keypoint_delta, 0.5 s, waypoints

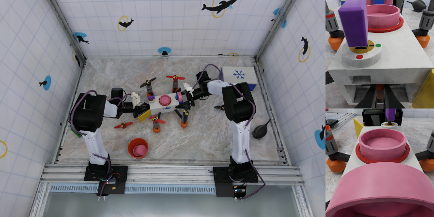R 53 869 537, -94 28 -18, -19 1 98, 74. L -88 886 511, 95 25 16, 16 -1 -99, 7. Camera 950, -2 87 49, 100 2 0

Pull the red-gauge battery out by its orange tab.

R503500500492499540508500460 L455501489499498504501499491
